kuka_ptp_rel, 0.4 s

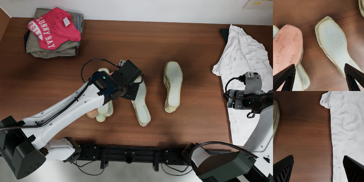R joints -46 76 64 -58 -20 -43, 243 -411 189, 46 2 -89, 2 -100 -1, 80. L joints -44 90 69 -51 -11 -25, 272 36 157, 36 -9 -93, -28 -96 -2, 79. Camera 43 -25 810, 31 1 -95, 4 -100 0

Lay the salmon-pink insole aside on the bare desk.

R: GRIP(79.9)
L: PTP_REL {A1 22.43, A2 -10.97, A3 -19.21, A4 11.31, A5 12.05, A6 28.84}
L: GRIP(79.5)
